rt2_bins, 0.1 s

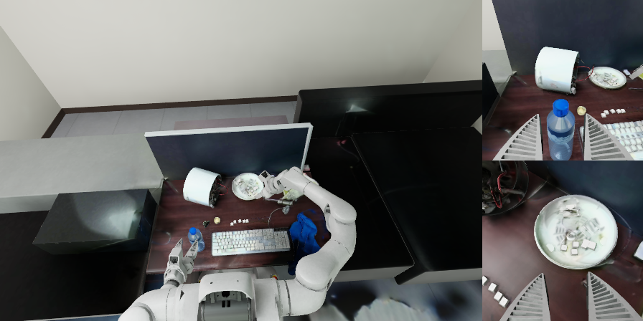R 634 -168 121, 35 30 -89, 64 -77 -1, 59. L 311 203 256, 86 -8 -50, -9 -100 0, 61. Camera -127 -43 1339, 65 -2 -76, -5 -100 -3

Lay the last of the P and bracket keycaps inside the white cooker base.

1 128 128 128 128 128 128 128 128 128 128 128 128 128 124
